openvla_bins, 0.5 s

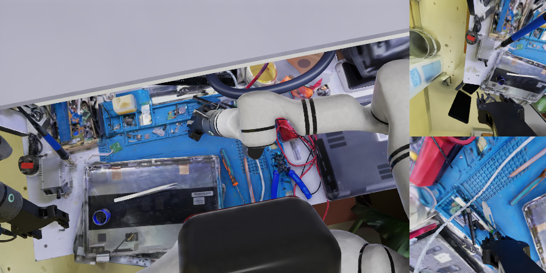R -29 -35 848, -36 -4 93, -42 90 -12, 18. L -314 184 673, 13 50 86, 93 -36 7, 53. Camera 850, 0 -16 -99

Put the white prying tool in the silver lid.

123 138 110 127 127 128 0 128 128 128 128 128 128 214
